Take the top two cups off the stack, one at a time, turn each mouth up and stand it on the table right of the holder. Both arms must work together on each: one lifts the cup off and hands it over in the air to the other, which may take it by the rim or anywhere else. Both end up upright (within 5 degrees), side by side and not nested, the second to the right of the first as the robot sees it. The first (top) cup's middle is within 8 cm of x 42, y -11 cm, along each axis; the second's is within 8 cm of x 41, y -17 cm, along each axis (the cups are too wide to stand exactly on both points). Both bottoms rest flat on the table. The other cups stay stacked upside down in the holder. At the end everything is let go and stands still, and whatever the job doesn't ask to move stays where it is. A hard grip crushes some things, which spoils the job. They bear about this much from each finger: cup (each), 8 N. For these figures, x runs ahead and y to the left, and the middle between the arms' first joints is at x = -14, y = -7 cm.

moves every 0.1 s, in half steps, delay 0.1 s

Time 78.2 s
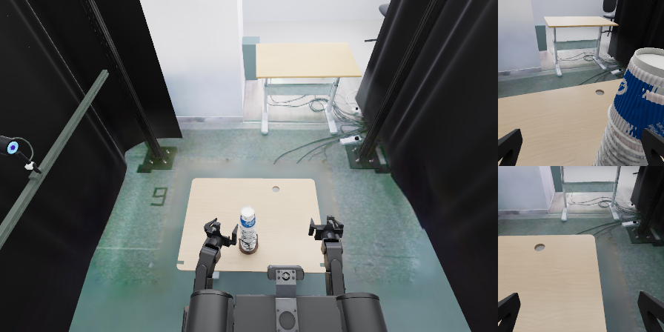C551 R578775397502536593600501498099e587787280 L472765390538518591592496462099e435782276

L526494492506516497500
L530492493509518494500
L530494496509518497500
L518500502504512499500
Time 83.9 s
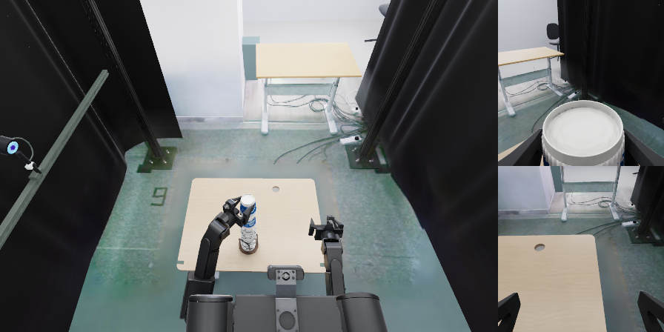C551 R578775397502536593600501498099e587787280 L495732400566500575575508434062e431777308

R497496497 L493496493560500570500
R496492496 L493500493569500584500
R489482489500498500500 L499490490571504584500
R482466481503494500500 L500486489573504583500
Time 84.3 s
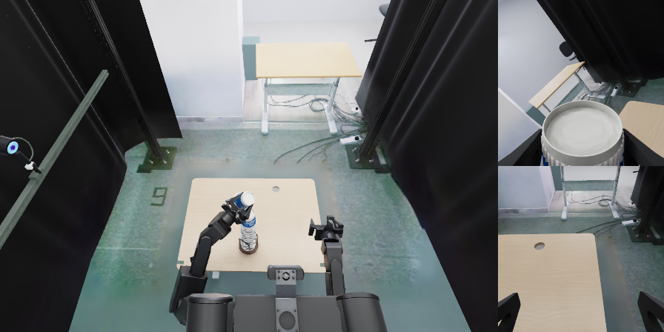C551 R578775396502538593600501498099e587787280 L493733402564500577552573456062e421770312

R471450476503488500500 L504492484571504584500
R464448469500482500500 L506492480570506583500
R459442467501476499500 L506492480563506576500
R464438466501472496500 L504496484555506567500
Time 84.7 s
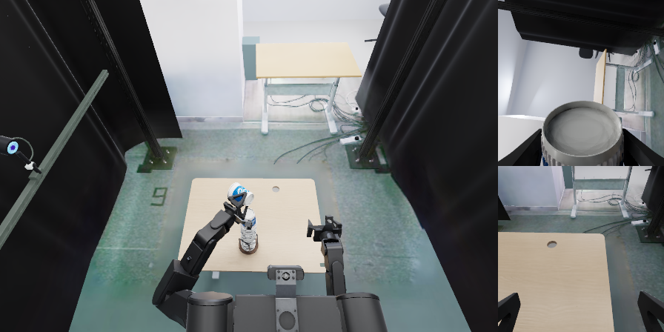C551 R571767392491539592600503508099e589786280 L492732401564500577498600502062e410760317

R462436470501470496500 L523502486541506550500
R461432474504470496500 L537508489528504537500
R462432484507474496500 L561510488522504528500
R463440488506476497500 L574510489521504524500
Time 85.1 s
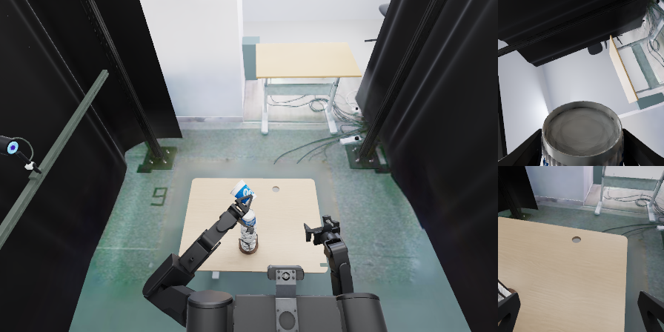C551 R564758386474541587596502528099e596784283 L498734402564502577467591526062e407754323

R469454491504480499500 L572506488517506517500
R473456496504480496500 L571516489515506516500
R468458495503478497500 L565524498518502521500
R473458498504482496500 L565526495513504518500
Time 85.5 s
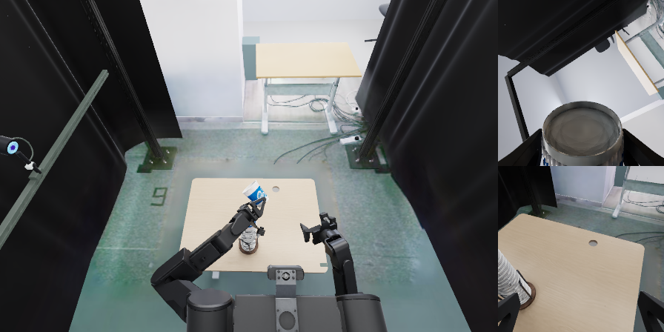C551 R558752385462542582591502541099e600783290 L512735400566499576455580540062e413754331

R473464501503480497500 L558532499514502520500
R470466501503476497500 L558536502520500523500
R479472507501482496500 L554538500513502518500
R477478511500484497500 L555542499514502520500
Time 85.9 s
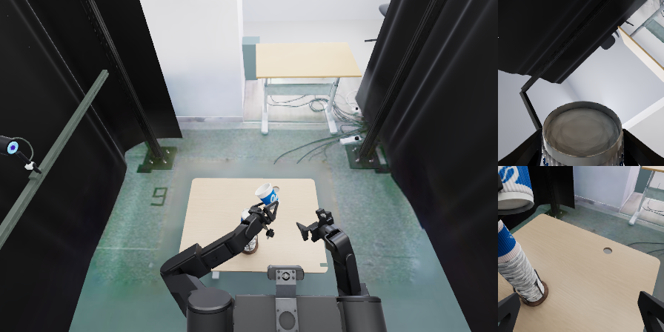C551 R553745385451541577585500553099e604780298 L524741400567499575446569549062e421754339

R473482515499482499500 L552544505521498527500
R484492515499488499500e531478537 L544538502511500520500
R490496518499494496500e528478531 L537534500513502518500
R489502517497496494500 L528534503518500521500
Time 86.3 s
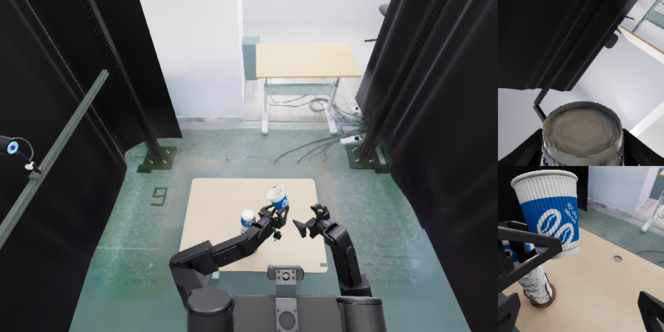C551 R549743386445542572579499561099e606778304 L532747400566499575436552557062e428754345

R487494518 L527534504514500520500
R487498515 L524530499513500518500
R486500514e508488520 L518524502514500520500
R487498515e513486521 L517520503513500518500
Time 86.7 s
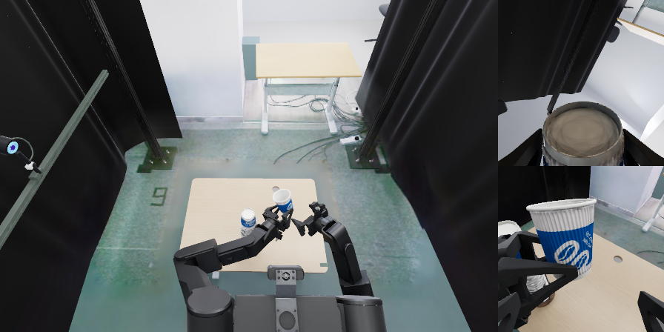C551 R546741389444542572579501561099e608776308 L537752400566500575430537561062e431752349

R493500510 L513514502510500513500
R500502511 L510516499510500513500
R498502513 L508516500514500517500
R496502513 L510516502515500519500e512464533
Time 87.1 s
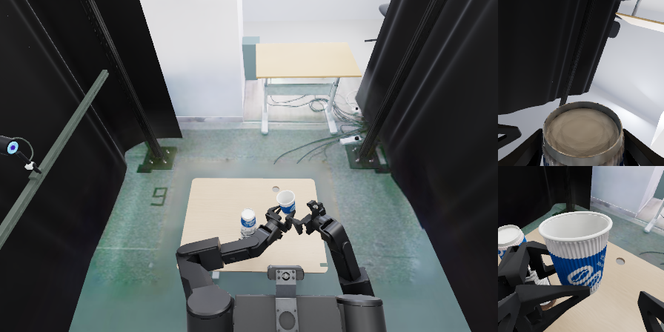C551 R545741389444542571578500562099e609775310 L539754401566499575427523564062e434749352

R497502511e513488513 L507512501511500514500e511460534
R498502510e517486511 L508510500515502521500
R500504508 L507512499522502528500
R501502510 L506512497514502520500
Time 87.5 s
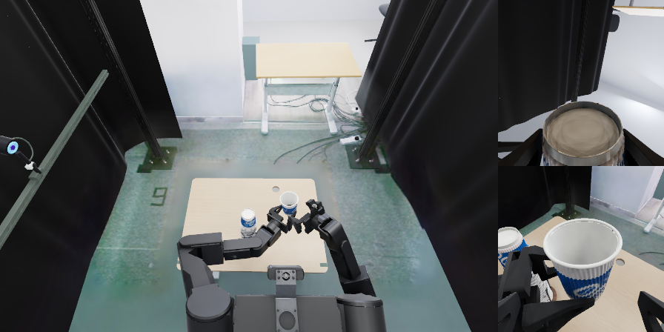C551 R544741390444542572579500562099e609774311 L540756401566499575425504566062e436743358

R499502507 L500506500503500506500e507478516
R500502506 L497506500e503486509
R500502506
R500502506
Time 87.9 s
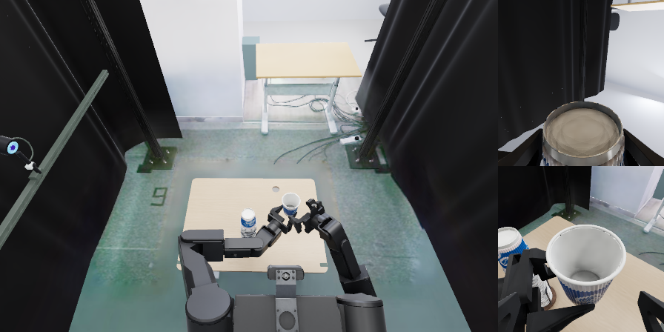C551 R544741391444542571579500562099e610773312 L540757401566500575425501566062e437740360

R500502506
R500502503
hold
hold
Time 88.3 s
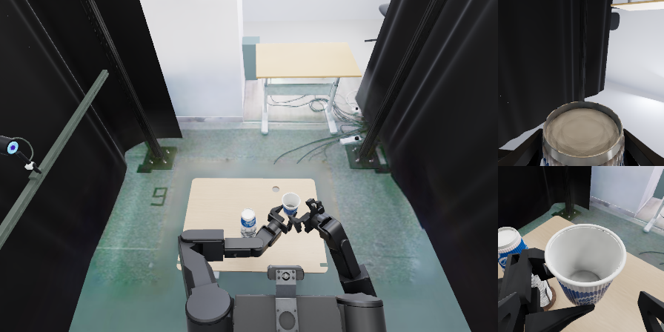C551 R544741391444543571579500562099e609773313 L541757401566500575425501566062e437740360

hold
R489510520
R477516534
R480518531
R477514522
R481512521
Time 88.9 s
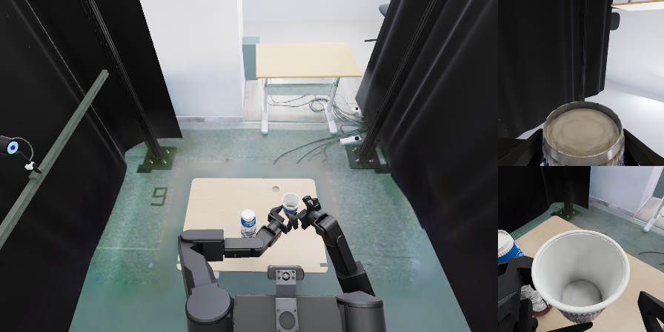C551 R542744396445543572579499561099e607773315 L541757401566500575425501566062e437740360

R480512520
R481510515
R486508514
R487506510
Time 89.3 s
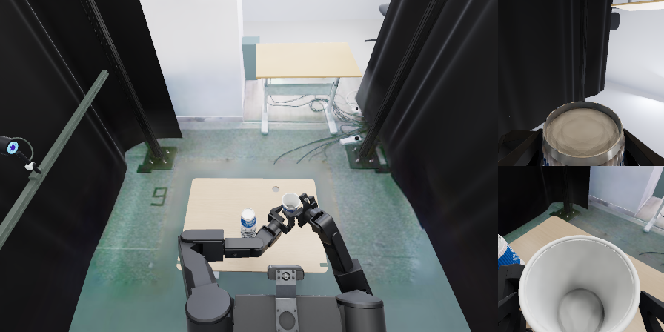C551 R539746400445543571579500561099e606773317 L541757401566500575425501566062e437740360

R487504510501498501491
R487506510500498500491
R487506510499498501495
R490502507499498501481
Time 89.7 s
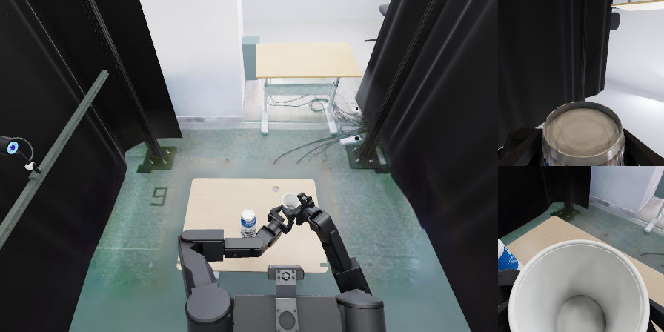C551 R538747402444543571579500562090e605773318 L541757401566500575425501566062e437740360

R491500503500500500480
R493498501501500501490
R494498500
R496500499
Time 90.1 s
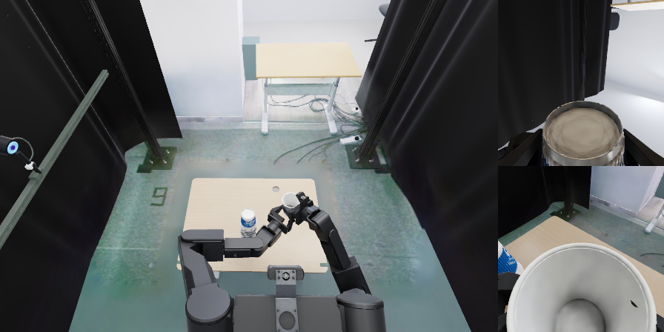C551 R537748402444543571579499562070e604773319 L540757401566500576424501566062e437740360

R496500499
R496500499
hold
hold
R500500497500500500495
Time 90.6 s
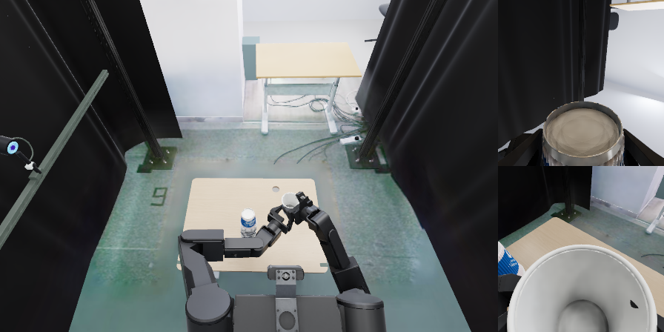C551 R536747402444543571578500562071e604773319 L540757401565500576424500565062e437739360

R501498499500500500495
R500498500500500500495 L499500499500500500538e504478513
R499498499500500500509 L497500497500500500538e504474516
L482492476503502503526
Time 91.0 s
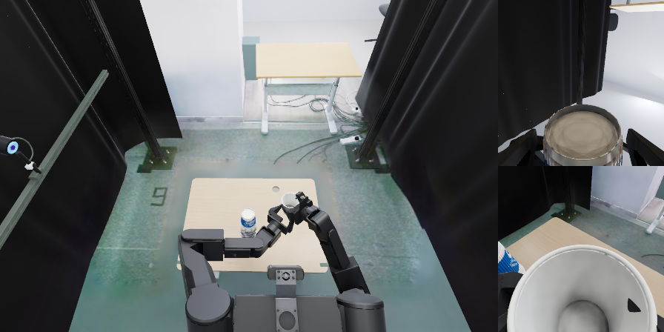C551 R536747402444542571578500562070e603773319 L540759401565502576424500565092e437738361

L461490454501500499507
L465494459
R500500500 L458504457e468482495
R500502503 L455504446e469480494
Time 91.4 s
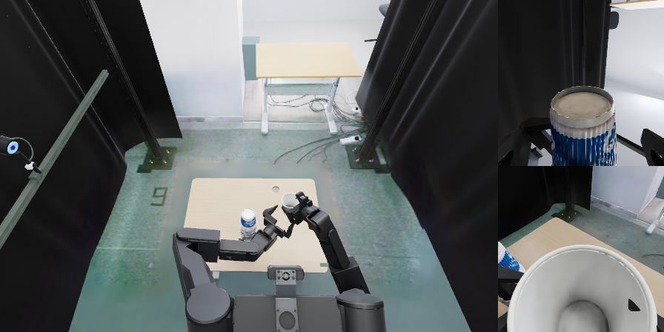C551 R536747402444542571578500562070e603774319 L534756395565498576424500565098e432736360

L454508442
R496510510 L451492450494502491500
R491518517 L450492446489500486500
R491524520 L448500450486498486500
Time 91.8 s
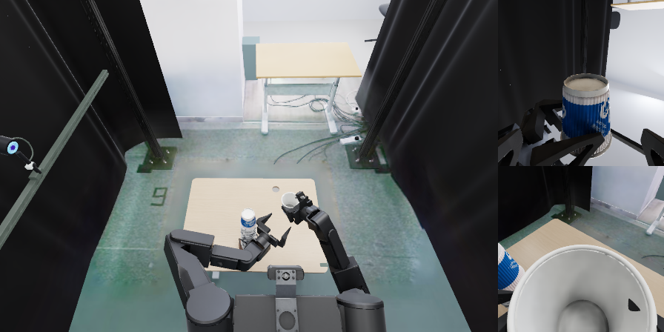C551 R536748404444542571579500562070e603774319 L526756385566498575425503566098e425735356

R486534528 L451508442479500481500
R483540537 L447502443478498477500e441512449
R481540535 L447502449479498479500e444508449
R483542537 L451500447480500480500
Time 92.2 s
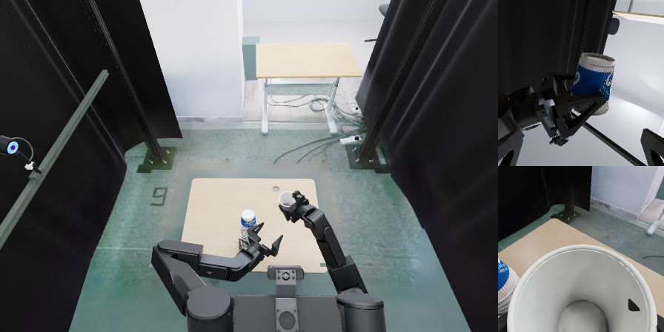C551 R533754409444542571579501562070e601774321 L517757374567499574427521565098e415738347

R480544539 L447502446478496477500
R483546537 L448504447478496480500
R481554535 L455504454476498479500
R484562538 L458498460473498473500
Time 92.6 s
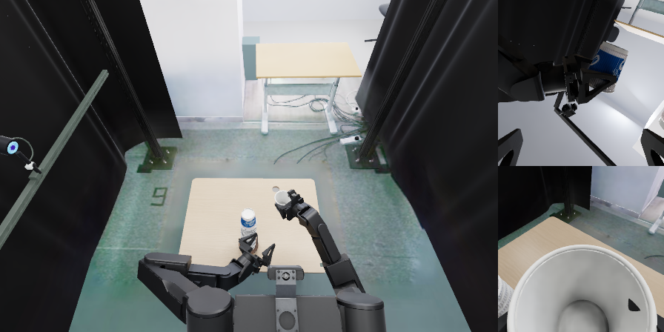C551 R529761415444541572579500562070e598774322 L510757364567499574433542561098e406739337

R488552528 L466502477483496483500
R493558521 L480502491482496481500
R490560521 L494498500473496470500
R491554514 L487504504480494483500
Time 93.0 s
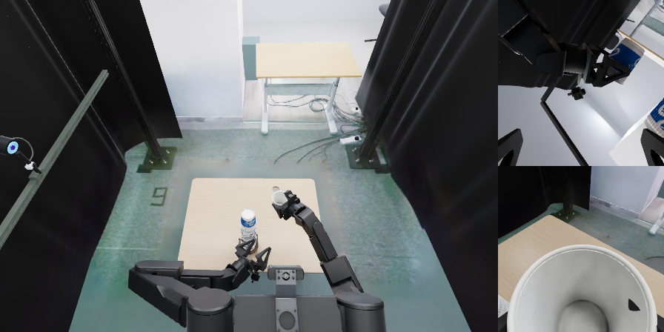C551 R527771420444540572579500562070e596774323 L507755361568498574443563553098e400739330

R494564508494500497500 L486508506468496470500
R496570507 L489506503450496446500
R497566503 L480514511468492467500
R500576497494500497500 L482522513462492467500
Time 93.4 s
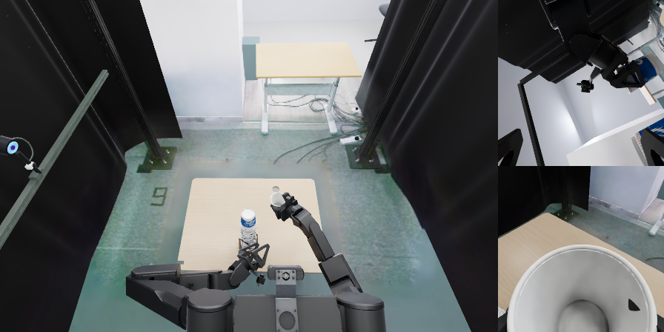C551 R527780422444541572579500562070e596775323 L508755360568498573465587535098e398740326

R497580497 L486514511447494449500
R500574494492498497500 L486518508465494467500
R500578492492498497500 L486522511464494469500
R500576497 L489516508447496449500
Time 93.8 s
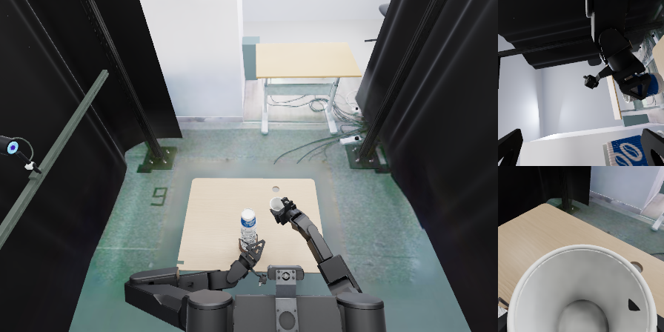C551 R526789423443540572578499562070e595775322 L507754360568498573496600506098e398742322

R500570494494500497500 L489516506464494466500e499520470
R502580490492500497500 L491522506466496474500e502522473
R499580493 L496514504461498463500
R500572492493500496500 L499512504473496476500
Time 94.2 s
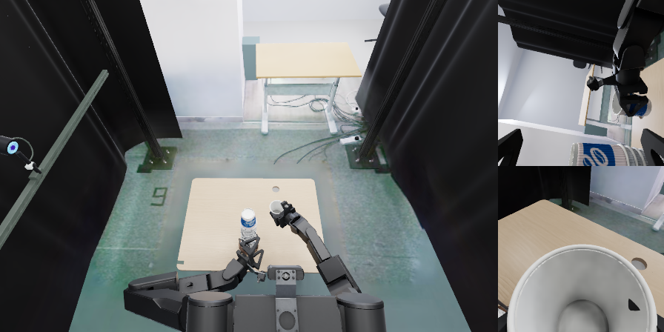C551 R526800423443539572578499562070e594776322 L506755361567498574525595480098e397745318

R502576490493500496500 L490518510476496481500
R499574493 L477518520472498474500
R500592492493500499500 L457526534469496474500
R501592493492500497500 L442532543469496477500
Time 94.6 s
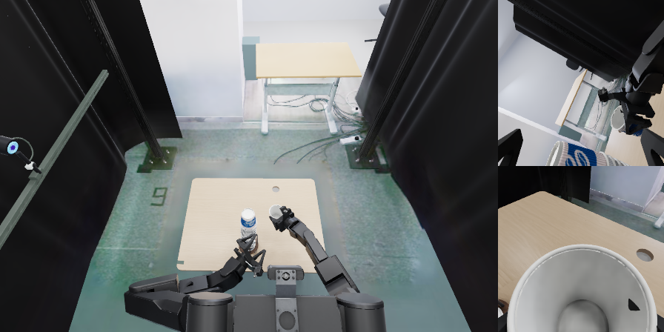C551 R526812422443540572578500562070e592776323 L504755363568497573543582463098e396745316

R503582494493500496500 L432534550472494480500
R501570499 L433532552472494480500
R501556504 L437528553470496479500
R501552504 L439524552473496479500
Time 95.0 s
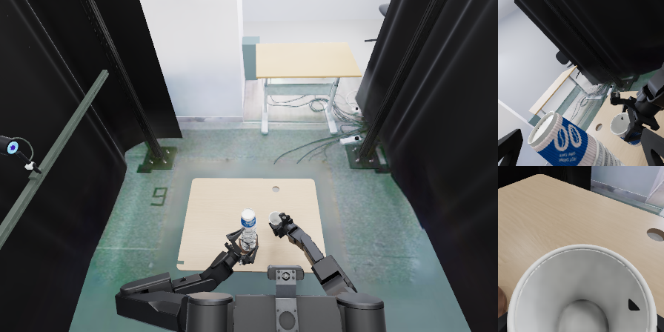C551 R526825421444541571579500562070e589776325 L493759371568499573559561447098e392739314

R504536501 L457512539486494491500
R504532499 L464510538485496490500
R503526503 L469510534479498481500
R500526503 L461510538486496491500
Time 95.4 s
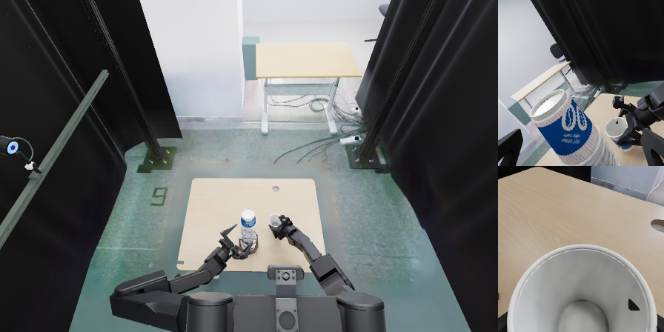C551 R526831421444542571579500562070e587775327 L488761376568499573566546440098e390736313

R500524503 L469510534483496489500
R501520501 L476508532483496486500
R501518501 L479508530486496489500
R501514501 L480506525489498491500
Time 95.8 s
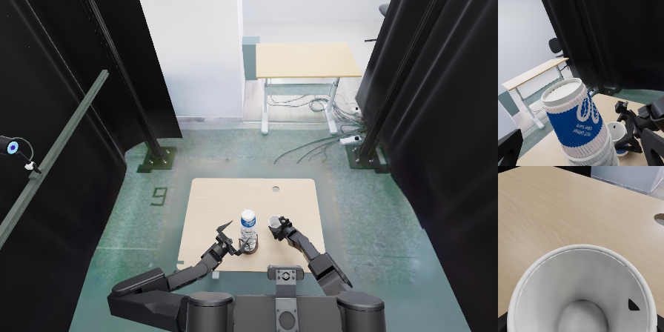C551 R526835421444543571579501562070e586774329 L484762381567499574570532437098e389734313

R500510503 L486506523486498489500
R500510503 L487504524480496486500
R500510503 L490504527482498484500
R500508503 L494500520490500490500
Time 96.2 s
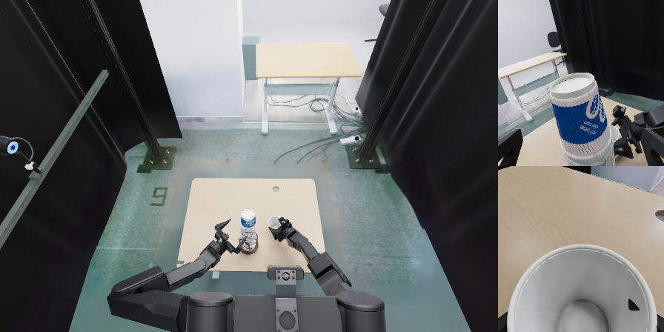C551 R526836421444543571579501562070e585774330 L483763383567500574573516433098e389734313

R500506503 L493502518483498486500e503508494
R500506503 L500502514475498474500e504512493
R500506503 L500500511486496483500
R501506501 L503516500490500496500
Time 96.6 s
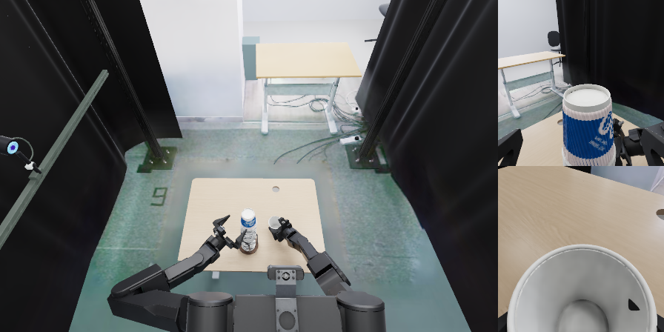C551 R526837422444542571579501562070e584774331 L482760387566498575575502434098e389734313

R503504500 L503518494492502500500
R501504499 L503516497494500500500
R501504499 L500514497
R501504499 L503516497494500500500
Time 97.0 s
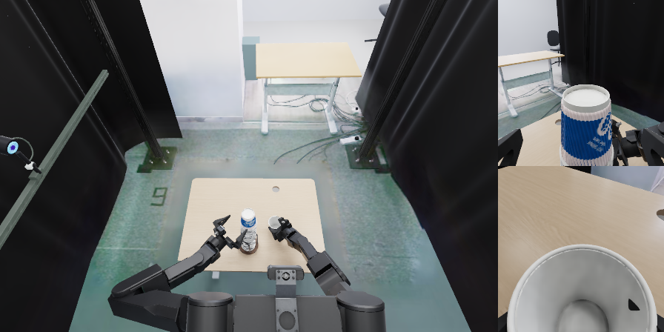C551 R526837422444542571579500562070e584773331 L482760387566498575575502434098e389734313

R503504500 L501512499
R503504500 L501508499
R503504500 L501504499
R501504499
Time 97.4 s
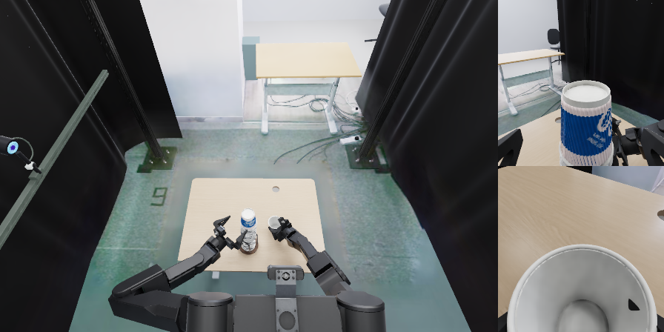C551 R526837422444542571578500562070e584773331 L482762387566499575575501434098e389735313

R501504499
R501504499
R501504499
hold
R503504497
R503504497
R503502497
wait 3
R500498500500500500530 L518502521
R500498500500500500530 L536506543
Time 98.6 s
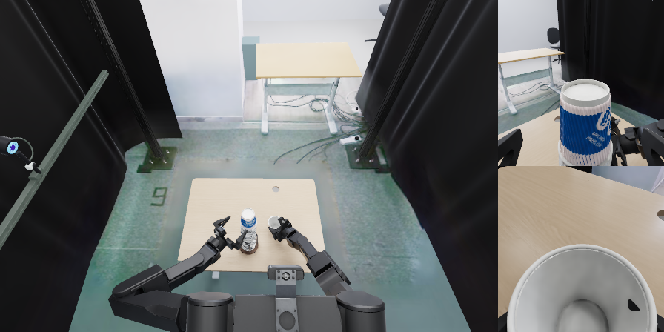C551 R526837422444544571578500562081e585774330 L483763387566501575575500434098e391737314

R511472486504500501519 L548504560
R523450472 L545492571
R519450476507500504500 L522492548
R517440489508500506500 L508494528504498501483
